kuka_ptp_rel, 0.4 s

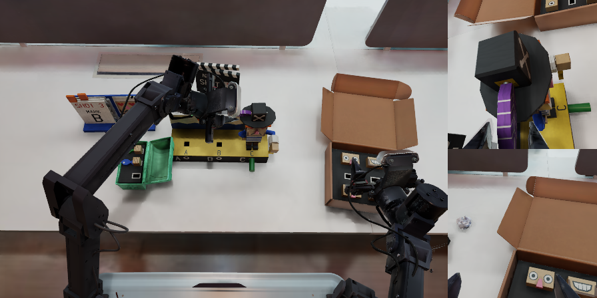R joints -27 47 33 -7 -30 -9, 307 -358 215, 93 8 -35, 8 -100 -3, 69. L joints -28 119 116 -43 38 57, 436 -39 226, 18 -80 -58, -95 1 -31, 23. Camera -2 -3 876, 46 -1 -89, 0 -100 1

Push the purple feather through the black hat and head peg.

R: GRIP(69.8)
L: PTP_REL {A1 -3.17, A2 -11.22, A3 -23.65, A4 21.51, A5 -8.70, A6 -14.18}
L: GRIP(33.5)
